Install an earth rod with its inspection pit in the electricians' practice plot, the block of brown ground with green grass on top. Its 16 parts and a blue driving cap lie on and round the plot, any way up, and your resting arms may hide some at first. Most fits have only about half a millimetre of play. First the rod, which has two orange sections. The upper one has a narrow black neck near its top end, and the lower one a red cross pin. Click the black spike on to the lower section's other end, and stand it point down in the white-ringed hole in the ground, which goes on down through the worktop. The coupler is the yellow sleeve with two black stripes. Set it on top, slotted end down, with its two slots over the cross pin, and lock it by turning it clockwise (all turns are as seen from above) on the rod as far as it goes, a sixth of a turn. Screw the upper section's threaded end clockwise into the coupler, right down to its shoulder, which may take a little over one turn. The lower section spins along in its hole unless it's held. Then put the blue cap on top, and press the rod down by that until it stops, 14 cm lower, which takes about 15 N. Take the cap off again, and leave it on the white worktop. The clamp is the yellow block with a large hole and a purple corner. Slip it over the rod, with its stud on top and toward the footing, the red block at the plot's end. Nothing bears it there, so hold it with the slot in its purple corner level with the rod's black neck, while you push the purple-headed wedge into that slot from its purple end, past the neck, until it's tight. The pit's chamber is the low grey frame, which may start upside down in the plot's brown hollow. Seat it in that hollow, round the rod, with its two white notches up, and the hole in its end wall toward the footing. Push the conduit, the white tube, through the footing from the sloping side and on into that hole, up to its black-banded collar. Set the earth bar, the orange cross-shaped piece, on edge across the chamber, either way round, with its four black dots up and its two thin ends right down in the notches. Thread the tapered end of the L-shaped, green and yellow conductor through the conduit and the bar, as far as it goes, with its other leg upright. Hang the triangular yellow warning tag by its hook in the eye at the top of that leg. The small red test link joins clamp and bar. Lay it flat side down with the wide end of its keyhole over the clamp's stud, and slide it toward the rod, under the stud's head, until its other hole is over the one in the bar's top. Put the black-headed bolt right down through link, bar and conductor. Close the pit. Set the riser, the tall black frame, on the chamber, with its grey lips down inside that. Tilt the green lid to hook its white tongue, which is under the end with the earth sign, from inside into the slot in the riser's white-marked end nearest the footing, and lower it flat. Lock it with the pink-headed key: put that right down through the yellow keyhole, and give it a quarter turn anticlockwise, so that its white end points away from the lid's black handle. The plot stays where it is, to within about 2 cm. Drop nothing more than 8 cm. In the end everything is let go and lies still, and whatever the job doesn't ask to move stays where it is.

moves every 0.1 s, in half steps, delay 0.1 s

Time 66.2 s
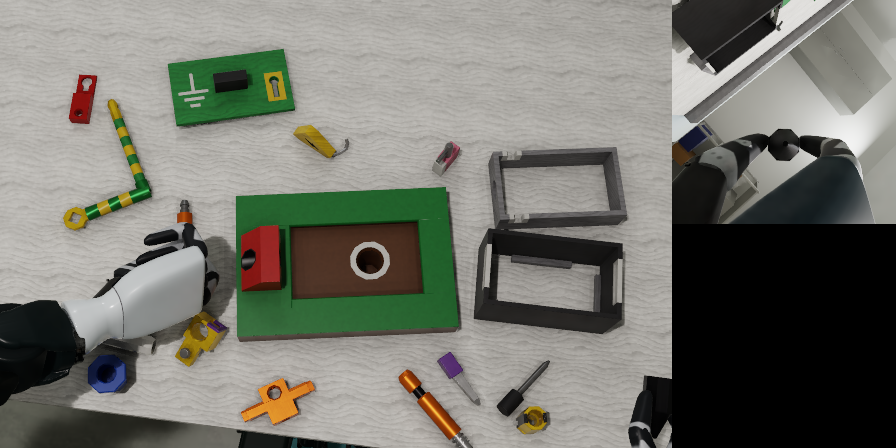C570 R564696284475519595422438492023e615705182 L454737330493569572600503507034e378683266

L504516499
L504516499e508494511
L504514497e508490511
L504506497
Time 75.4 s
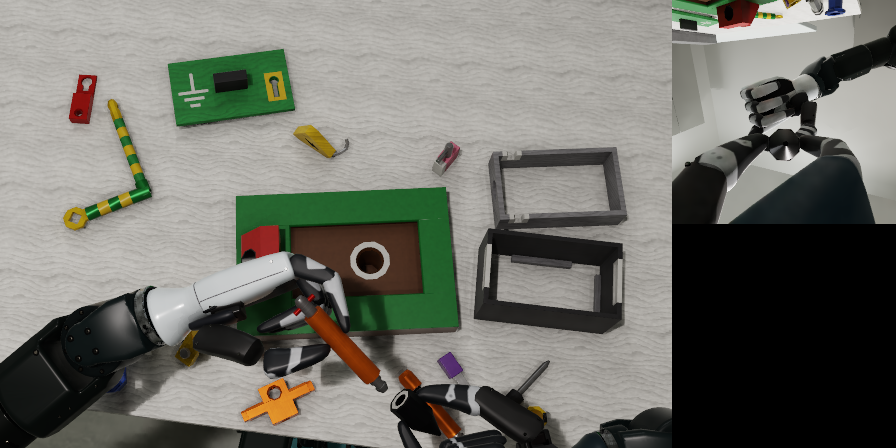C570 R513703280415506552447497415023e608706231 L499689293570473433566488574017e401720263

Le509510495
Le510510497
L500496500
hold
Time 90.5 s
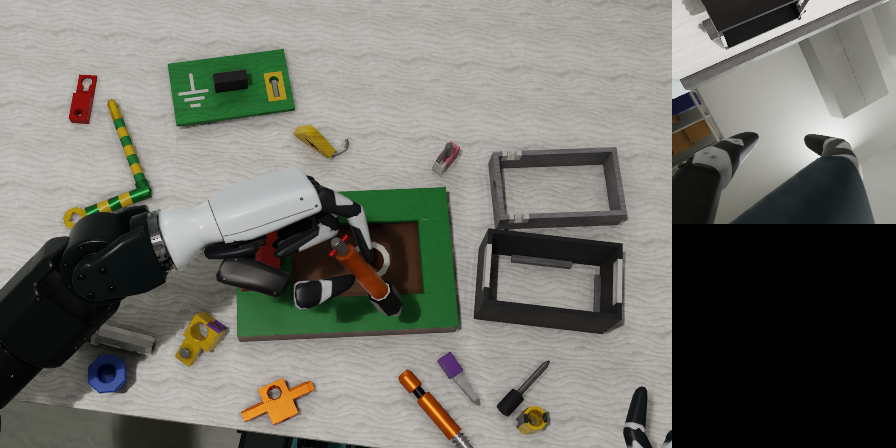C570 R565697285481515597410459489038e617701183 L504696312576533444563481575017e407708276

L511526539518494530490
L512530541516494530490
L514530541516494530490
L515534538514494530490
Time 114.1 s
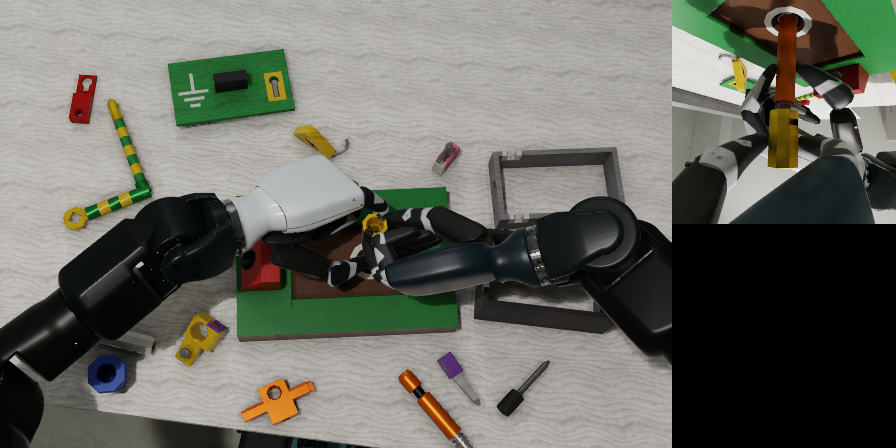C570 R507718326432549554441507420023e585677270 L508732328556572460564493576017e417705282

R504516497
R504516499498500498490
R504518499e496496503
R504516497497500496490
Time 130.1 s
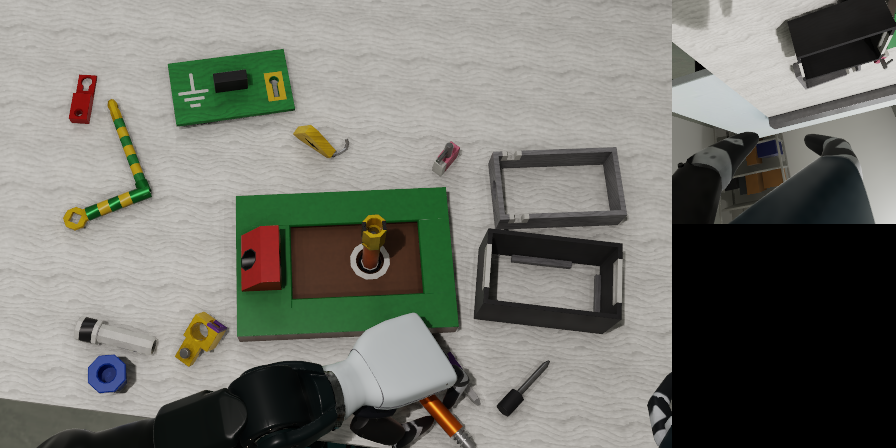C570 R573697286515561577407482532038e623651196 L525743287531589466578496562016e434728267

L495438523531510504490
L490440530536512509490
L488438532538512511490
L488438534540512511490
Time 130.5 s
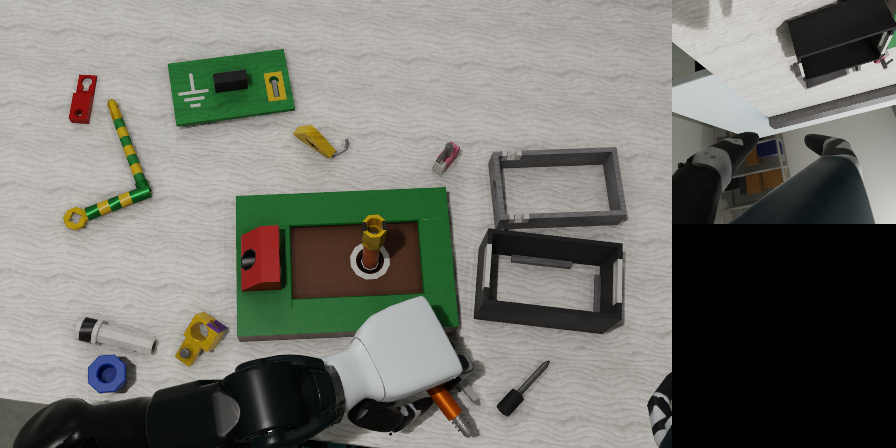C570 R573697286515561577407482532038e623651196 L524733291525595481582489556016e434722273

L487438536540510513490
L486440534538510515490
L487438536538510515490e489414554
L487438536540508515490e487408552
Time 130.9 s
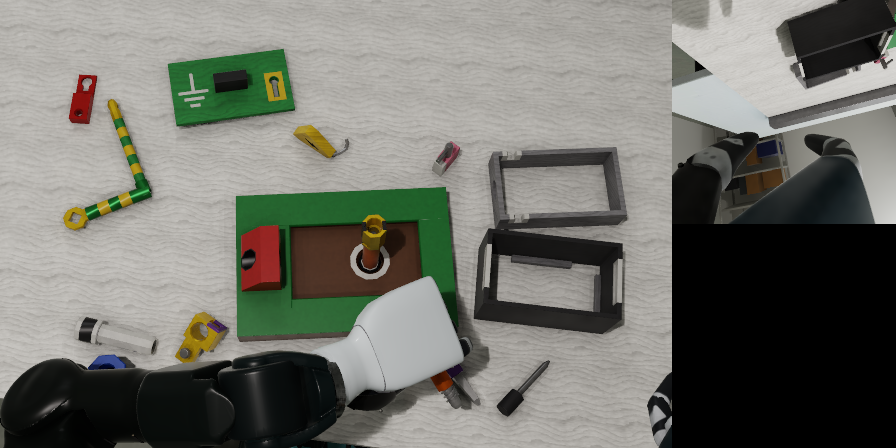C570 R573697286515561577407482532038e623651196 L521724297515599503587485547016e434711281

L485436540541506517490
L485438538539506517490
L485440538539506517490
L485444538537504519490e496406531
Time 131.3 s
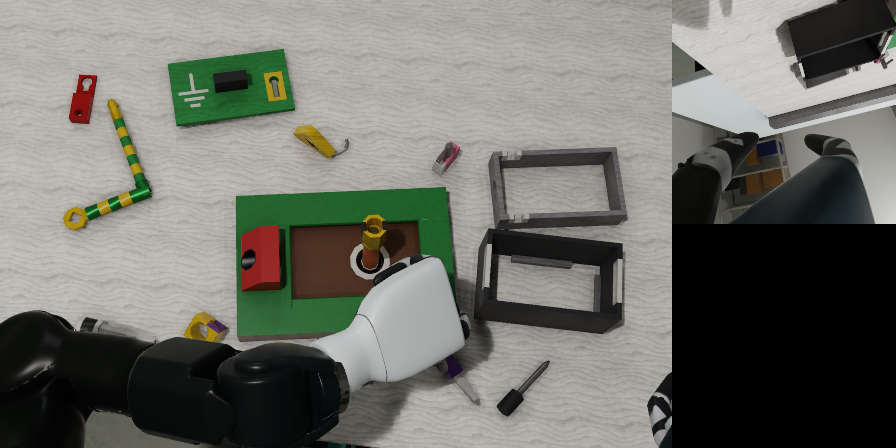C570 R573697286515561577407482532038e623651196 L518714305505596527591485540016e433696289

L485444538537502521490e496400531
L482440543539500521490
L484440543537500519490
L483448541535500521490e504414514
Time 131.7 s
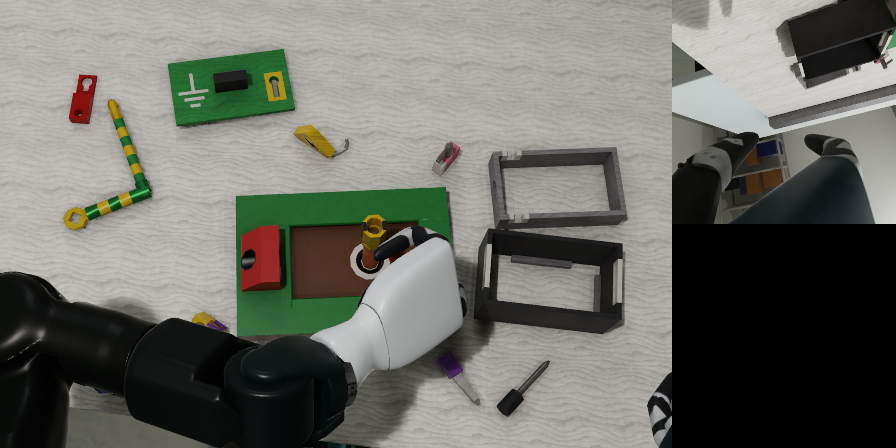C570 R573697286515562577407482532038e623651196 L514705312492587549593489536016e433682294

L484450543535498523490e506408511
L480448547537496523490
L482446547535496521490
L480454547533494524490
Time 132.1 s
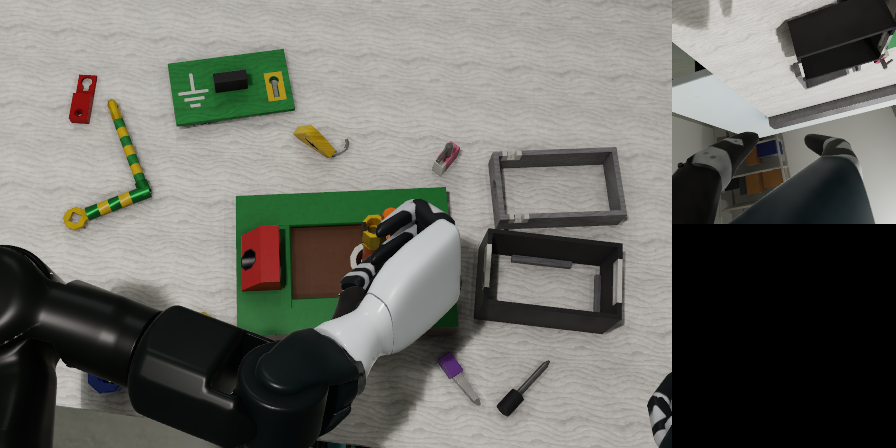C570 R573697286515562577407482532038e623651196 L511697320479571567594495535016e434668295

L480458547533492524490e516428498
L483472541529492522490e518434498
L485480536525494519490
L493488521515496510490
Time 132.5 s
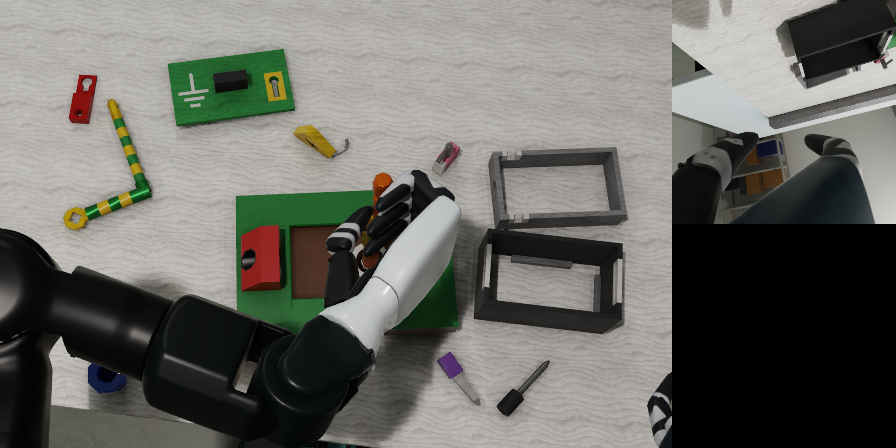C570 R573697286515562577407482532038e623651196 L507692329466553578592503539017e436659295

L495504509507498505490
L502512502e510480499
L502516500e510476497
L502510500
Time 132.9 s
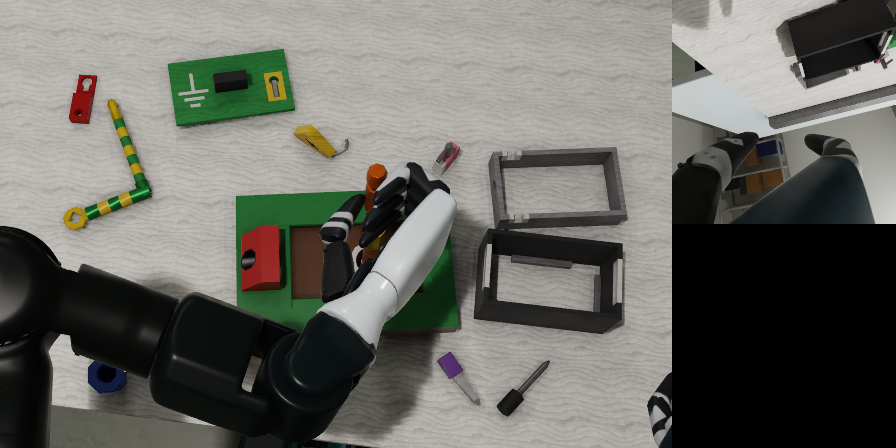C570 R573697286515562577407482532038e623651196 L506693331462548579591504541017e438657295

L504508499
L504510499
L504512499
L502510498e506490499
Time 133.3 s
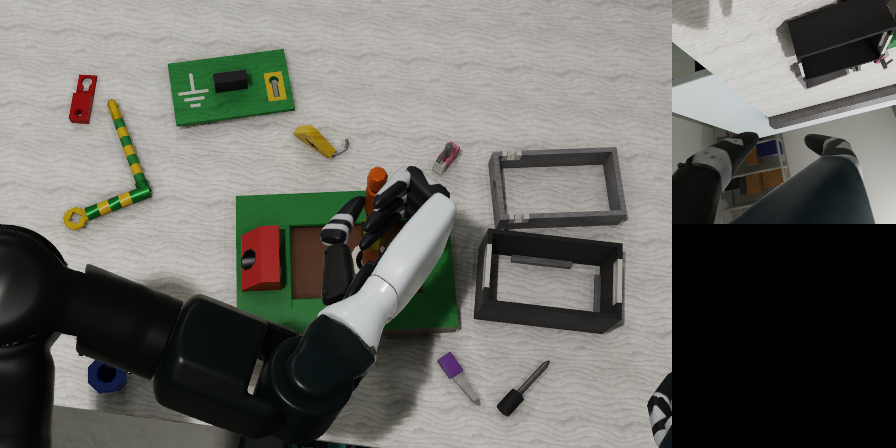C570 R573697286515562577407482532038e623651196 L506695331462547580591504541017e439656295

L504504497e506486499
L504496499
L506492497
L504494497
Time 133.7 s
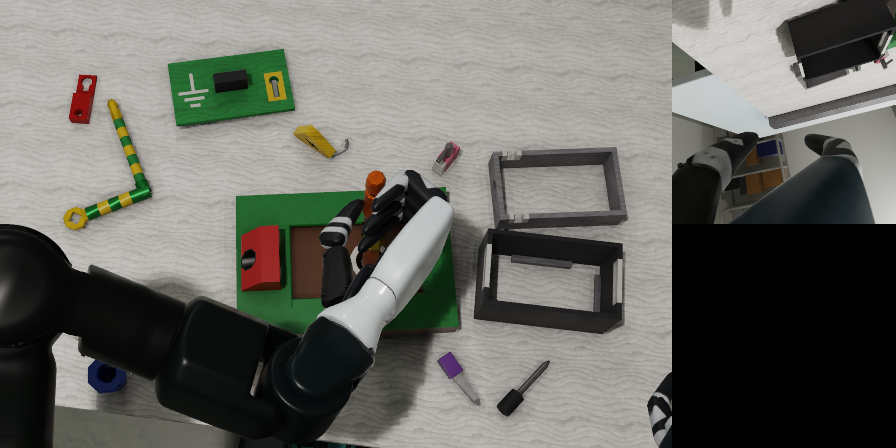C570 R573697286515562577407482532038e623651196 L505697331462547580591504541017e439656295

L504496497
hold
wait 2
R481500509503492496496
R464500517507484493500
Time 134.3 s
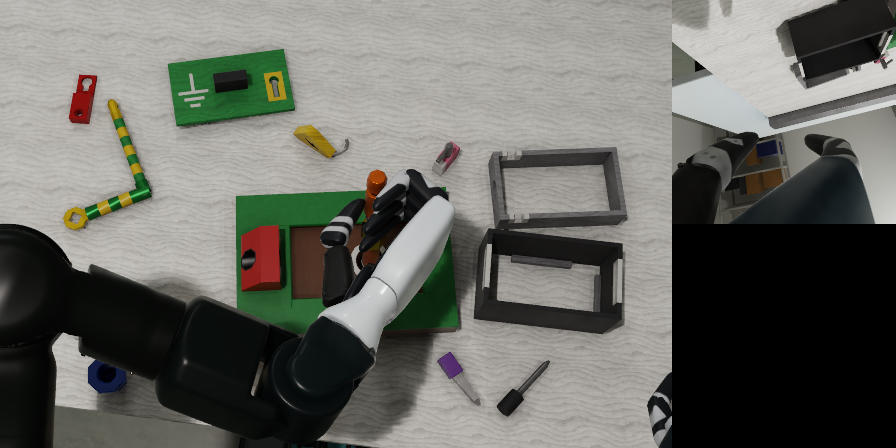C570 R573697286515561578407483532038e623651197 L506696331462547580591504541017e439655295

R443506526507476493500
R430512532507470493500
R449508523506478497500
R447512523506480497500
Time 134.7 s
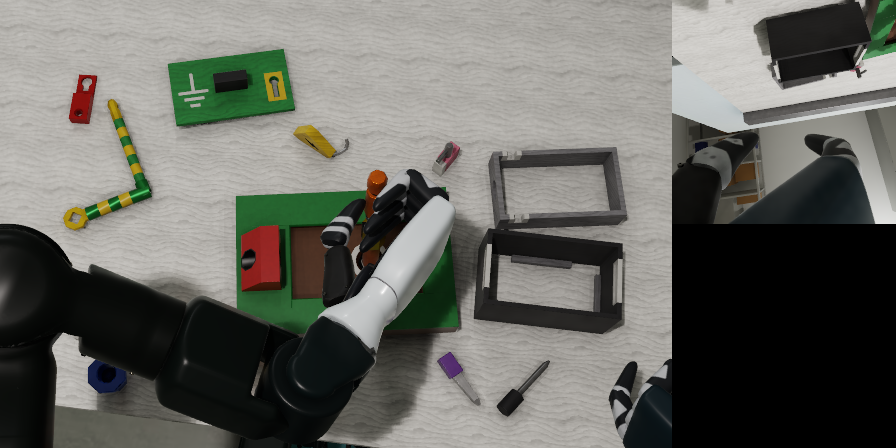C570 R564699289507557582402487517038e623655204 L506696331462547580591504541017e439655295

R439516528507476493500
R441518526503478496500
R437520529504478497500
R432524531507476495500
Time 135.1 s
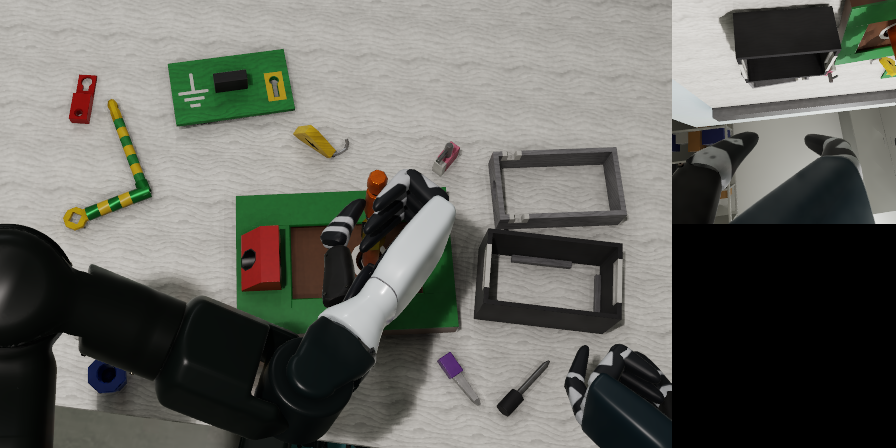C570 R555701294498554584401490504038e623659214 L506696331462547580591504541017e439655295

R433526527505476495500
R431530525504478497500
R431532529503478496500
R431532527503480496500
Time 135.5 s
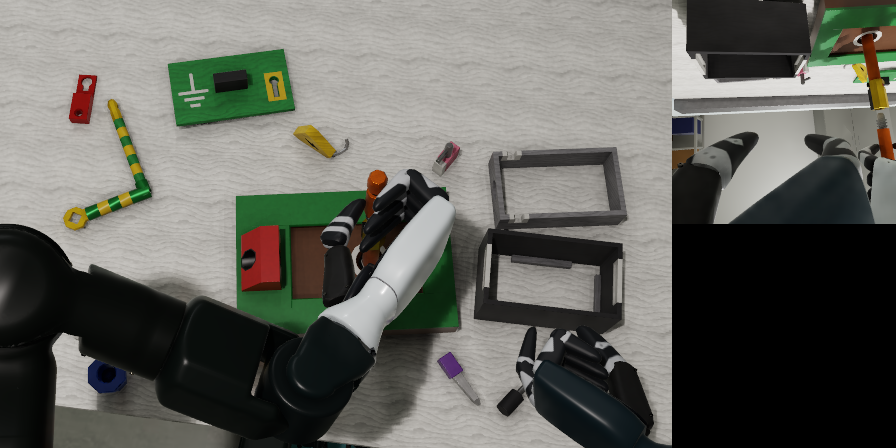C570 R545705299488550586401494490038e620665226 L506696331462547580591504541017e439655295

R431534525503482496500e472548564
R429536528504482497500e468550565
R433538525502484500500
R432544523502484498500
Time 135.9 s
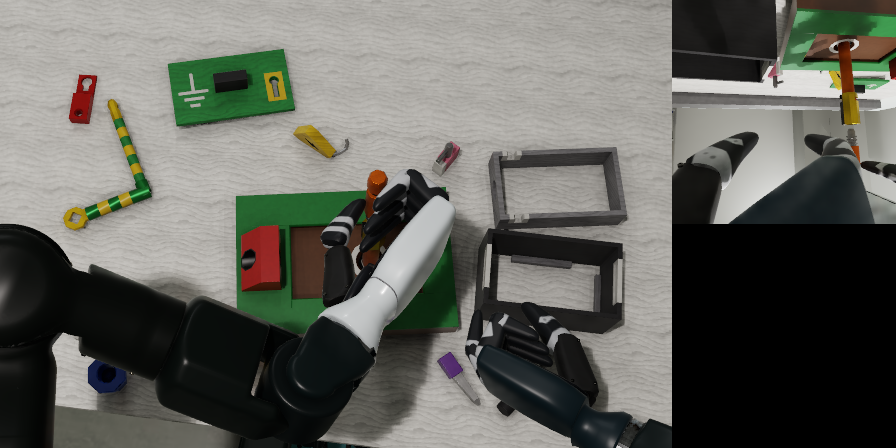C570 R534710305480547586402498479038e615673238 L506696331462547580591504541017e439655295

R432546523503486496500
R436544523501488496500
R436544523499488496500
R435546525501490496500
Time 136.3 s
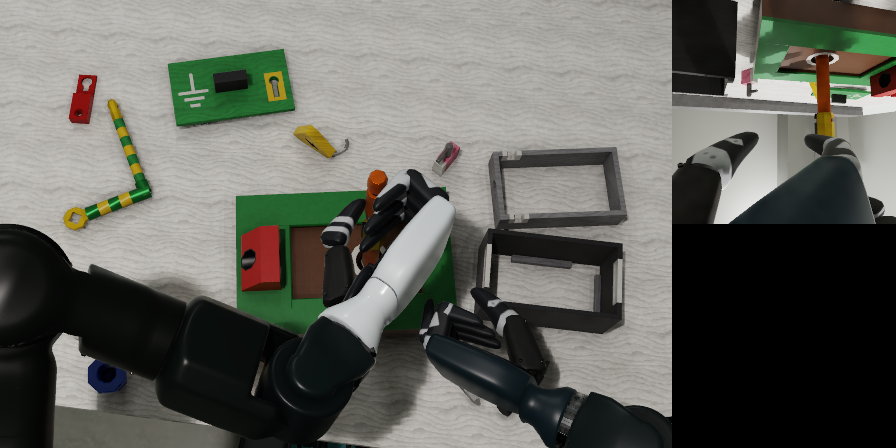C570 R523718310475546586404502471038e609680247 L506696331462547580591504541017e439655295

R440542520501490496500
R446540519499492496500
R456534520499494496500
R462530517
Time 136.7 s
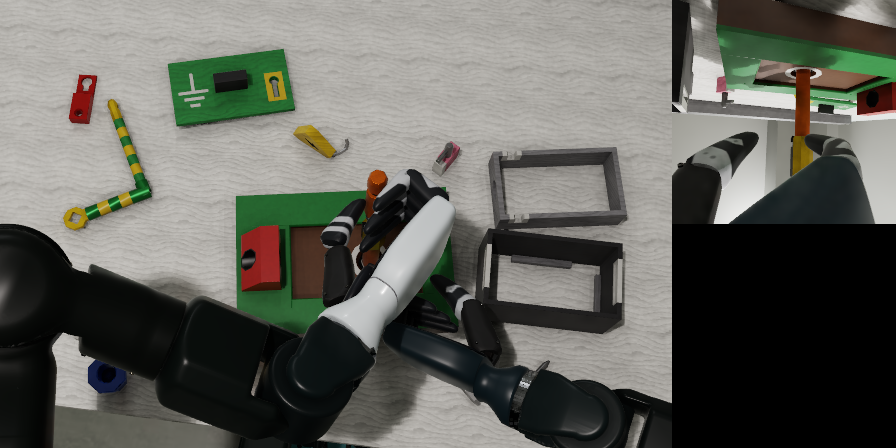C570 R515725315473546585406506467038e601685255 L506696331462547580591504541017e439655295

R467524512e470504528
R476516515e475498524
R482504519
R487490524
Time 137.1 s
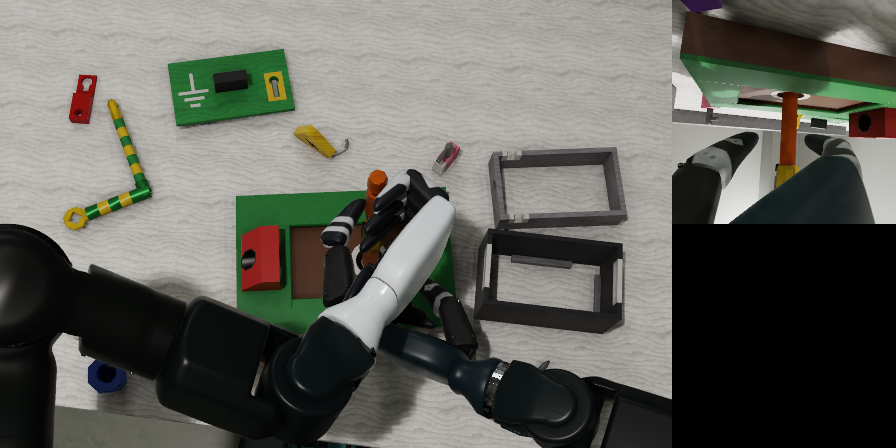C570 R511732317473548584406507466038e597687259 L506696331462547580591504541017e439655295

R486494516
R488496516
R488496516
R488496516
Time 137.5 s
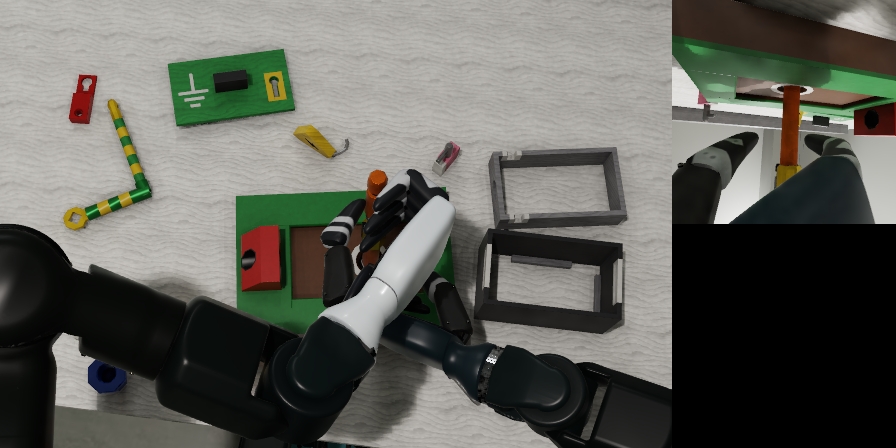C570 R510732321473547584406507466038e595687261 L506696331462547580591504541017e439655295

R491496509
R492496503
R494496501
R494496501
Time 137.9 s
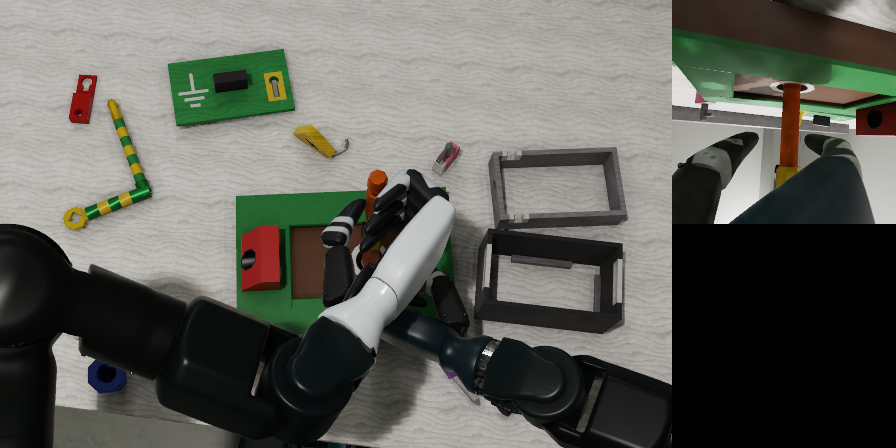C570 R509731322473547584406507466038e594687262 L506696331462547580591504541017e439655295

R494496501
R496496501
hold
hold
hold
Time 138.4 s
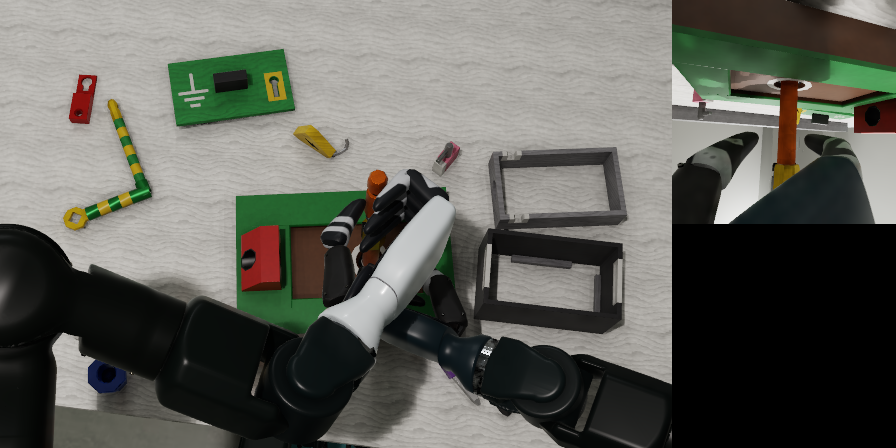C570 R508731322472547584406507466038e594687262 L506696331462547580591504541017e439655295

hold
L499500494504500499490
L501500490506500499490
L502502486508500499490
L501504490506500499490
L499506494
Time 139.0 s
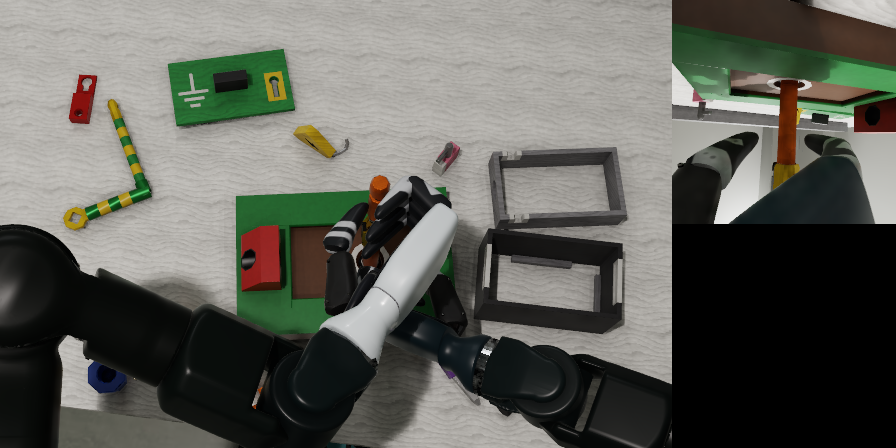C570 R508731322472547584406507466038e594687262 L507695329463544582591501541017e440656295

L498502498
hold
hold
hold
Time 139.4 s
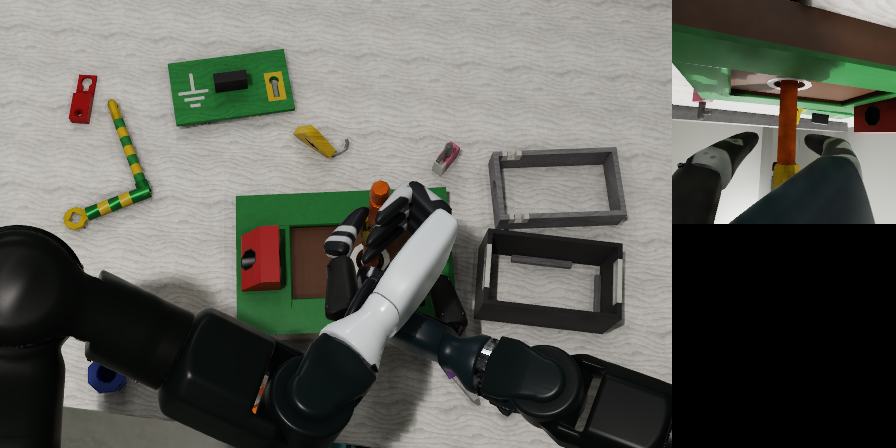C570 R508731322472547584406507466038e594687262 L507696329463544582591501541017e441656295

hold
hold
L498504500502500500490
L498506500504500499490
L498510498
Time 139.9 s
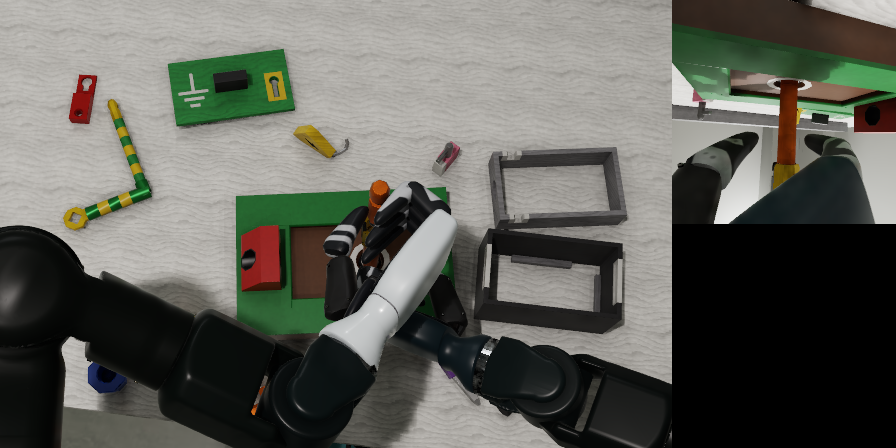C570 R508731322472547584406506466038e594687262 L506696329463543583591500541017e441657295

L498512498
L500512500
L500510502
L500514502
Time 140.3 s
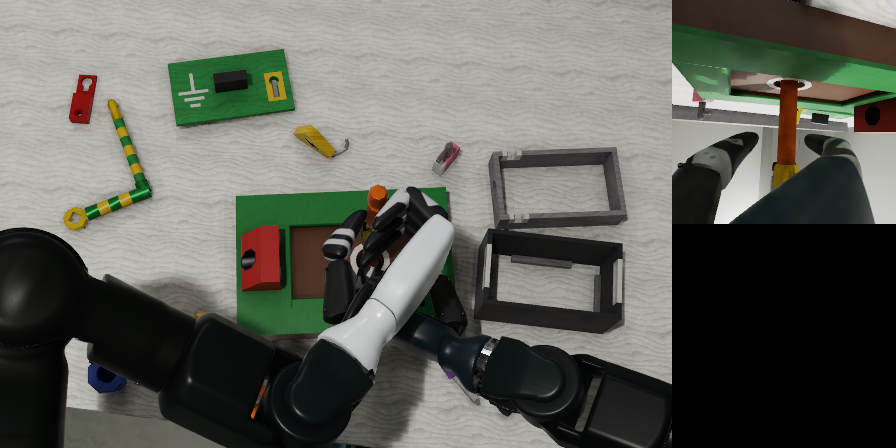C570 R508731322472547584406506466038e594687262 L506698329463542583591500541017e441659295

L500514502
L500514502
L500514502
L500516502e496526501
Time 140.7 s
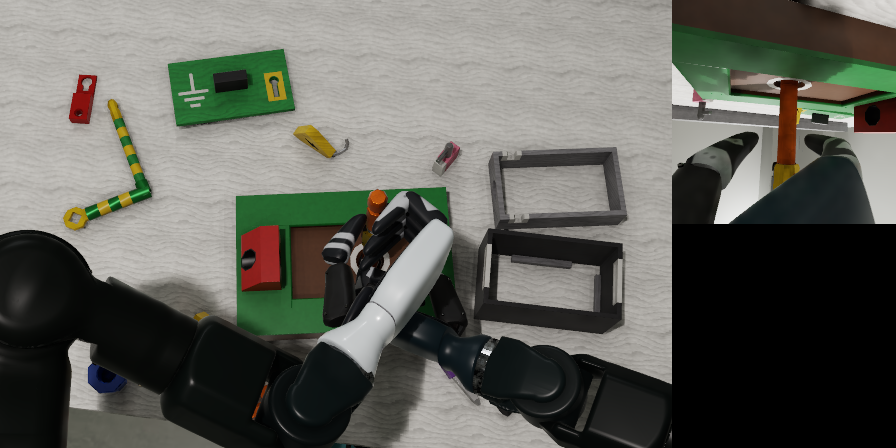C570 R508731322472547584406506466038e594687262 L506700329463542583591500540017e441661295

L500514502e496526501
L496516501
L496518501
L496520499495500505490
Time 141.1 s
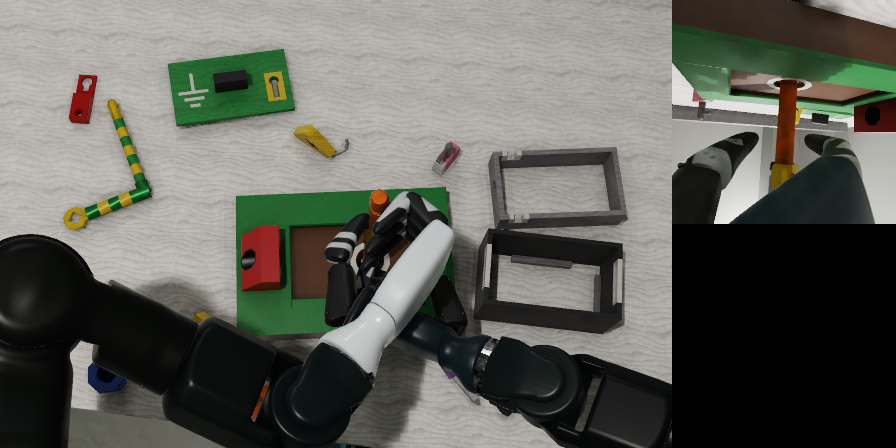C570 R508731322472547584406506466038e594687262 L507700329465542584592498540017e441663295

L496524497493500505490
L500500500500500500490
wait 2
L500504500
L498500498
L494494497
L494492497
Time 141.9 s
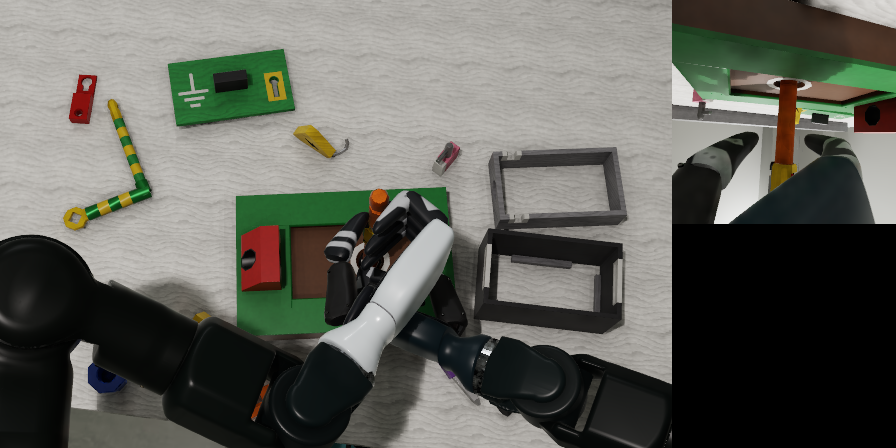C570 R508731322472547584406506466038e594687262 L507700329465542584592498540017e440664295

L494494497
L494496501
L494496503
L496496503
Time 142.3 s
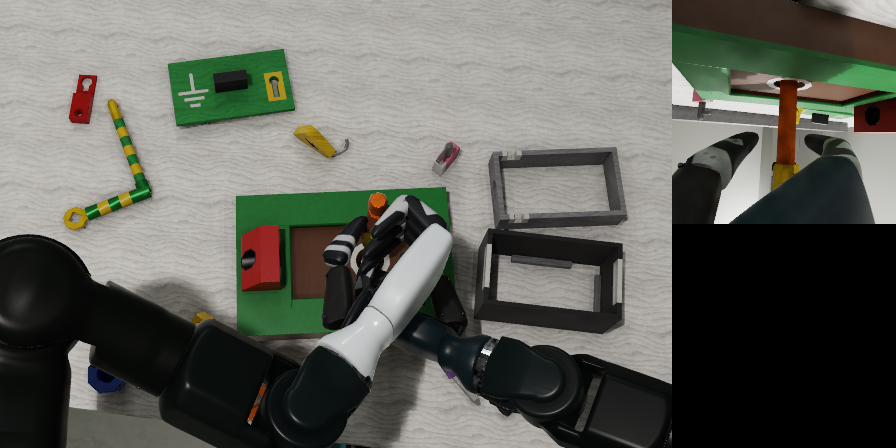C570 R508731322472547584406506466038e594687262 L506700328465542584592498539017e440663295

hold
hold
L500502500
L500506502498500500490
L502508502
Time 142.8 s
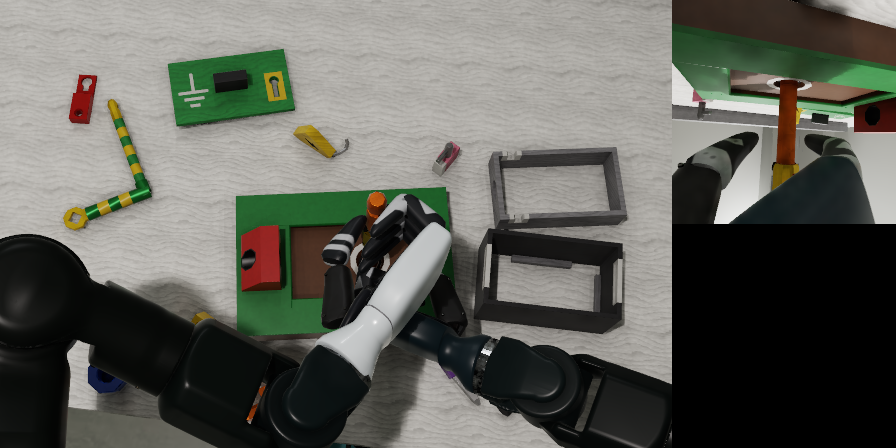C570 R508731322472547584406506466038e594687262 L506700329465542584592498540017e440663295

L502512500
L502514500
L500516500
L500520498
L499522496496502503490e496524501
L499526496494502503490e496524501
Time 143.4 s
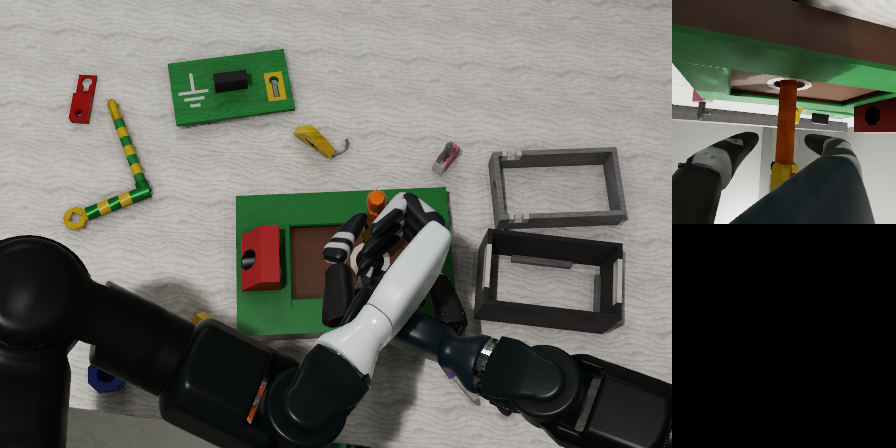C570 R508731322472547584406506466038e594687262 L506700329465541584592497540017e440664296

L500500500500500500490
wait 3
L496500501
L492494499
L492494497
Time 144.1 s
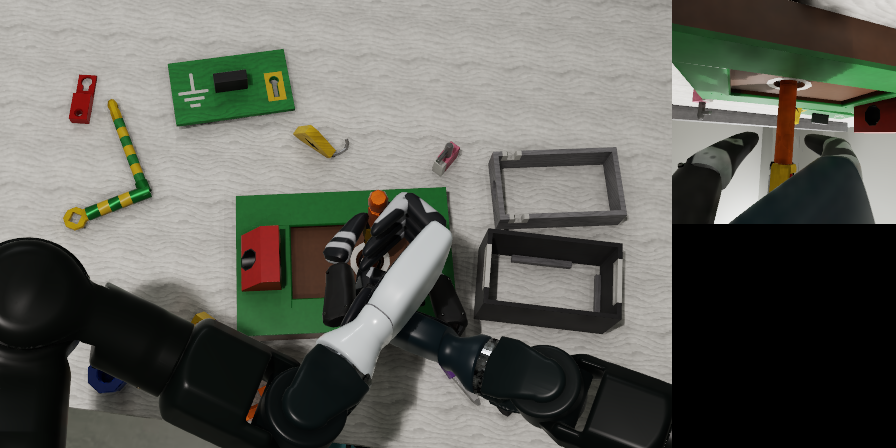C570 R508731322472547584406506466038e594687262 L506700329465541584592497539017e439666296

L492496497
L496496499
L498496500
hold
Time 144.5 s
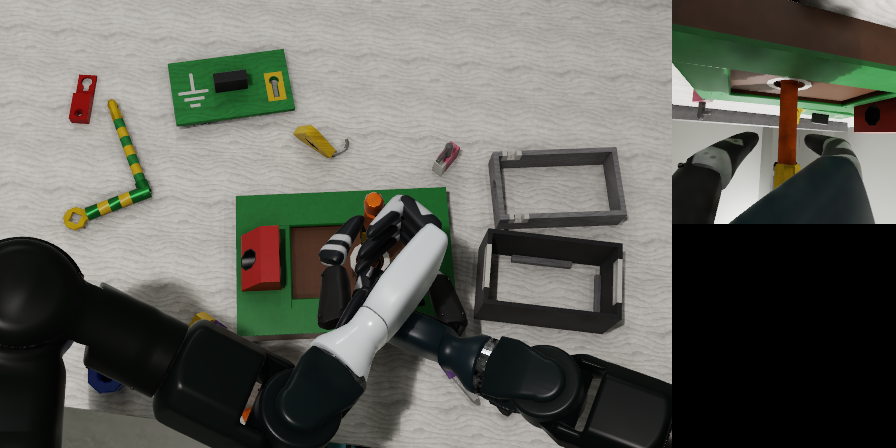C570 R508731322472547584406506466038e594687262 L505700328465541584592497539017e438665296

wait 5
L500502502
L502506502
L502510502
L502514500
L502514500
L502516500498500500490
L502520500
L502522498
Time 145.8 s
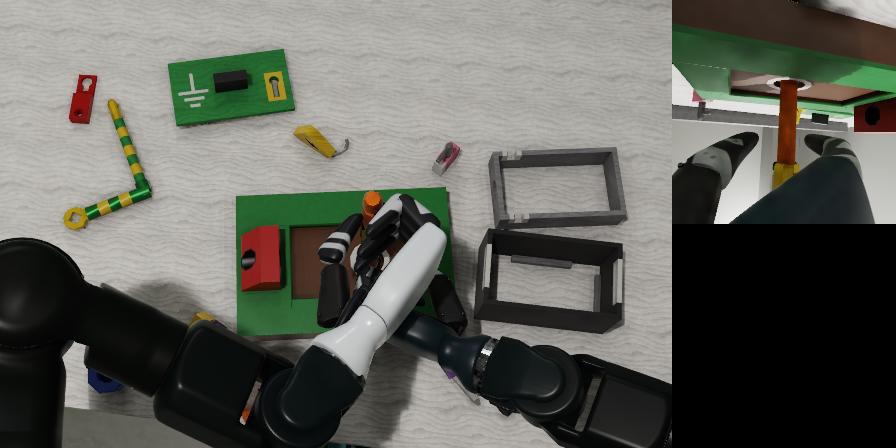C570 R508731322472547584406506466038e594687262 L505700329465540585592497539017e438666296

L499526496494502503490
L500500500500500500490
hold
hold
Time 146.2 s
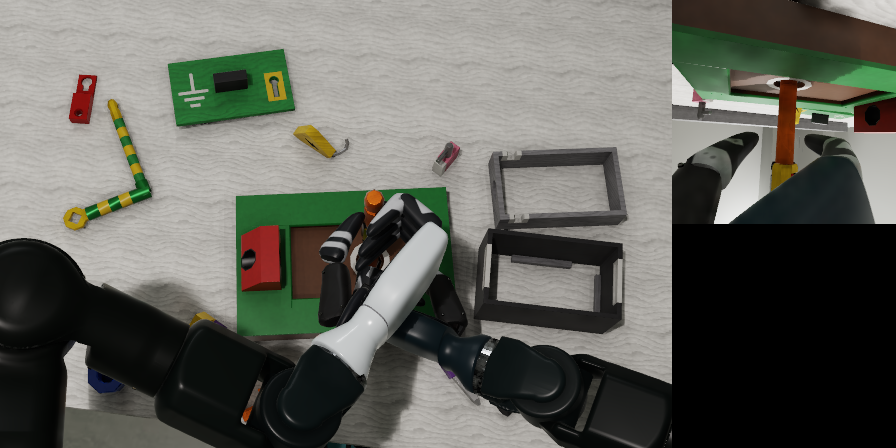C570 R508731322472547584406506466038e594687262 L506700329466540585592496539017e438666296

L500506500
L501502496
L503498492
L505498491
L507498493
L505498495
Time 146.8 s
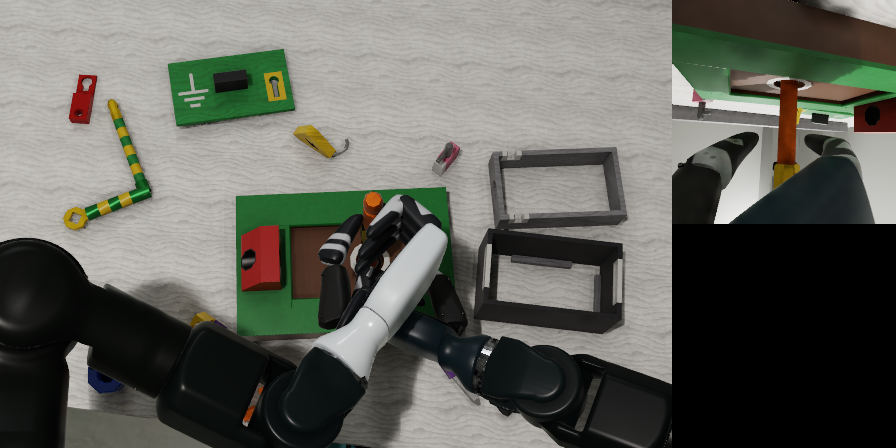C570 R508731322472547584406506466038e594687262 L505700329464540585592497540017e439666296

L503498496
L504498497
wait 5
L502504502
L502508502498500502490
L502512502
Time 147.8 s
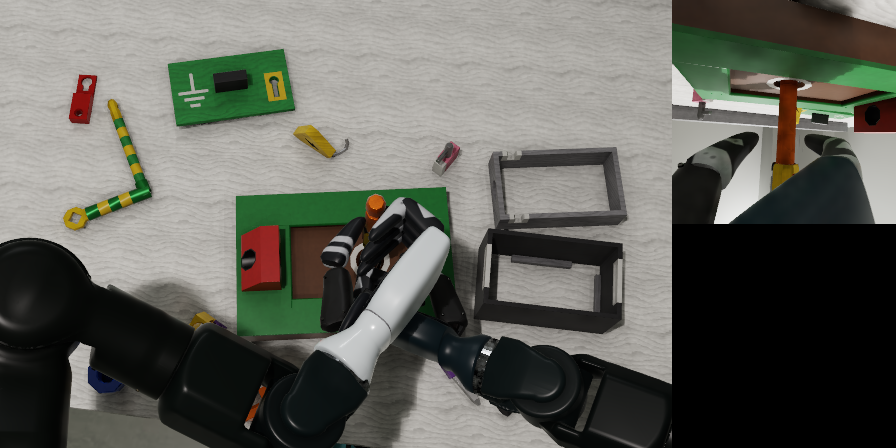C570 R508731322472547584406506466038e594687262 L506700328465540585592497540017e440666296

L500514502
L500516500
L500520500
L500522498
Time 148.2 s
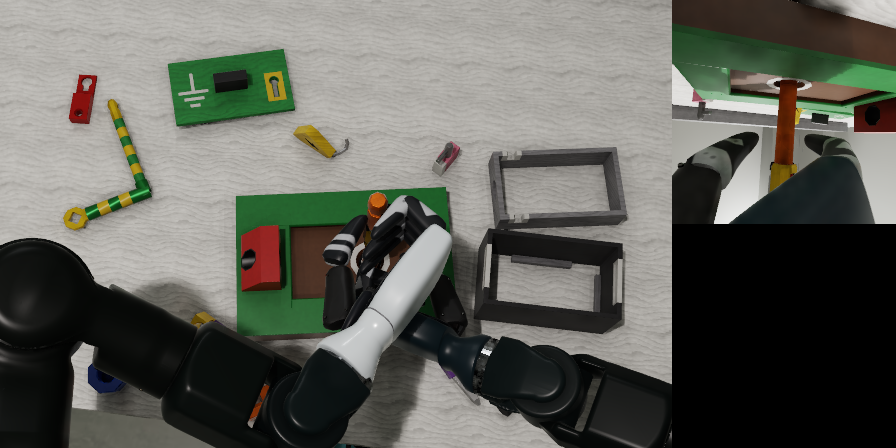C570 R508731322472547584406506466038e594687262 L506700329465540585592496540017e440666296

L500500500500500500490
L500500500
hold
hold
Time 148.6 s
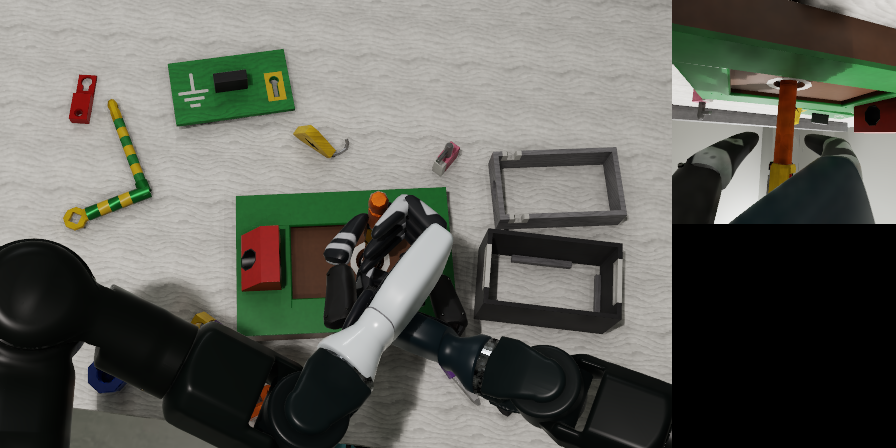C570 R508731322472547584406506466038e593687262 L507700329465539585592496540017e440666296

hold
R497502510500502502500 L500504500
R496504519499506504500
R494502519499506506500
R494502515
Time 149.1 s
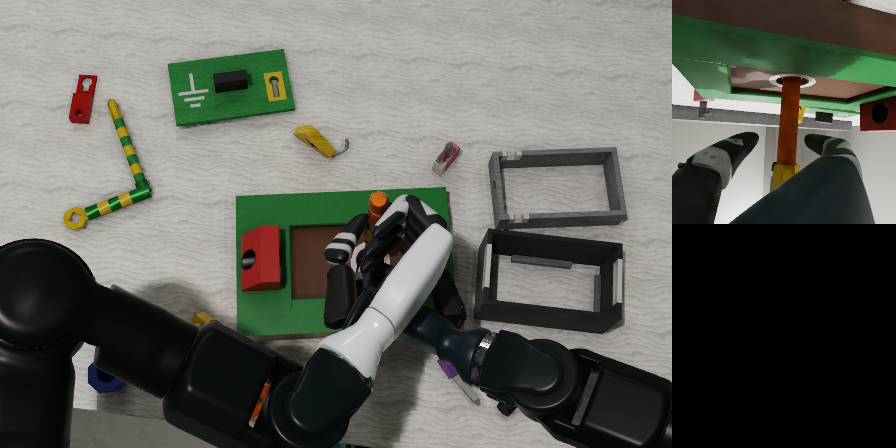C570 R508731325473546585406505467038e593687262 L507700329465539585592496540017e440666296

R494504513
R494506513
R491504511
R493502511
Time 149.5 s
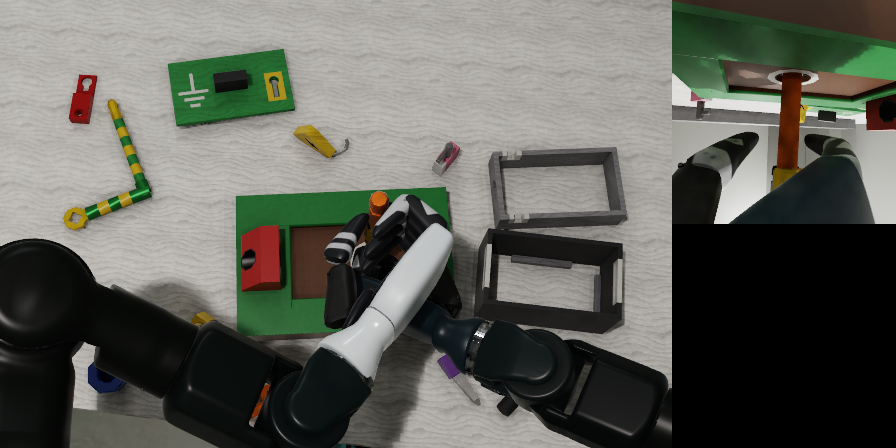C570 R507731328474546585405504469038e591688263 L507700329465539585592496540017e440666296

R495500507
R496500503
hold
hold
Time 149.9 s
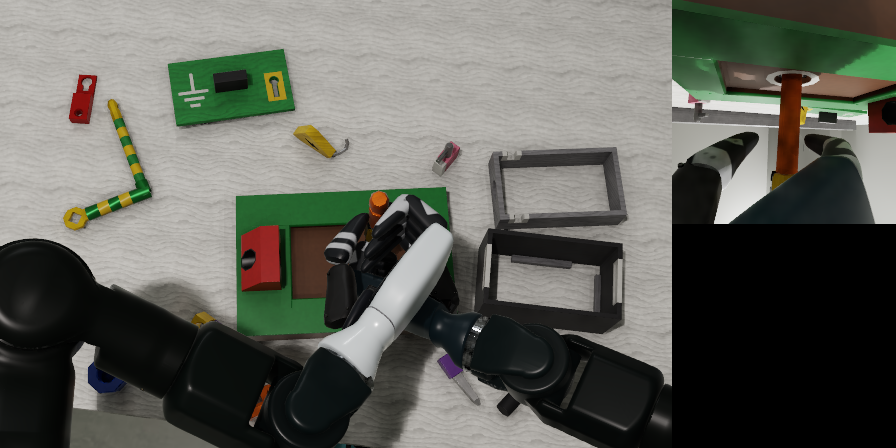C570 R507732329474546585405504469038e590689264 L507700329465539585592496540017e440666296

hold
R500500498498500500463
R500500500500500500463
R500500500500500498489
R502500500500500498489
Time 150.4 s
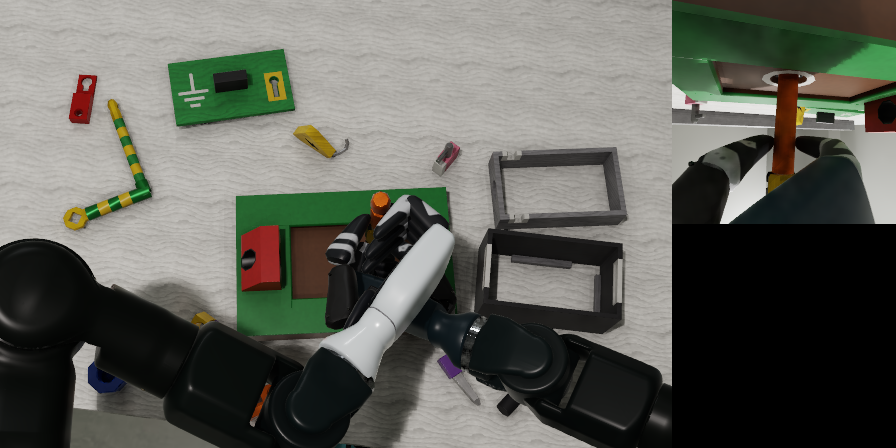C570 R506732328473546584405503468016e590689264 L507700329465540585592496540017e440666296

R502498502500500500489
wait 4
R500500500500498500490 L498500500500508500490
R498500500500494500490 L498502502496516501490
R498500500500488500490 L497504504494526503490
R498502500500484500490 L497502504492534503490
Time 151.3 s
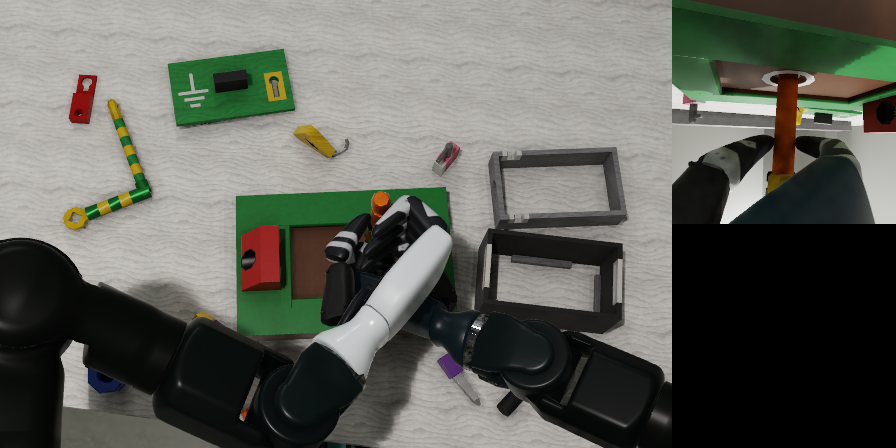C570 R506732328471547583406503465016e590688264 L507701329471541587594497533017e436665295

R498502500502484500490 L495500505492536503490
R498500502502486500490 L491500505495536505490
R498500502500486500490 L493500507497534504490
R498500502500486500490 L493498507499534504490
